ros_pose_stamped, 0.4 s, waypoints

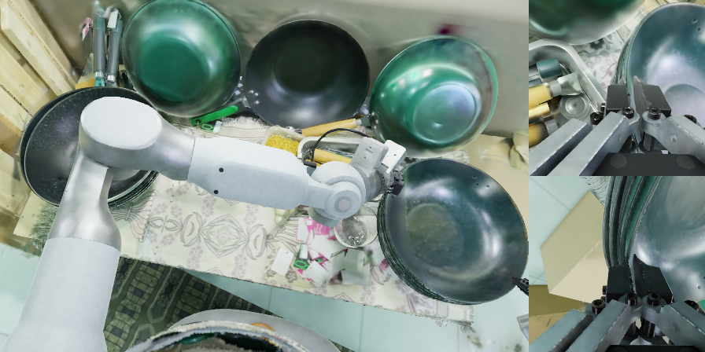R 335 -513 126, 52 11 -85, 55 72 43, 4. L 524 -248 160, 50 -55 -66, -53 -80 27, 6. Camera 131 -7 939, 39 7 -92, 19 -98 0
right_pose: {position: {x: 0.3352, y: -0.5131, z: 0.1263}, orientation: {x: 0.345, y: 0.897, z: 0.152, w: 0.230}}
right_gripper: {position: 0.0044}
left_pose: {position: {x: 0.5235, y: -0.2478, z: 0.1597}, orientation: {x: 0.887, y: -0.213, z: 0.338, w: 0.231}}
left_gripper: {position: 0.0063}

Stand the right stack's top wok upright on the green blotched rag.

right_pose: {position: {x: 0.3352, y: -0.5131, z: 0.1264}, orientation: {x: 0.345, y: 0.897, z: 0.152, w: 0.230}}
right_gripper: {position: 0.0000}
left_pose: {position: {x: 0.5223, y: -0.2491, z: 0.1576}, orientation: {x: 0.887, y: -0.213, z: 0.338, w: 0.232}}
left_gripper: {position: 0.0030}
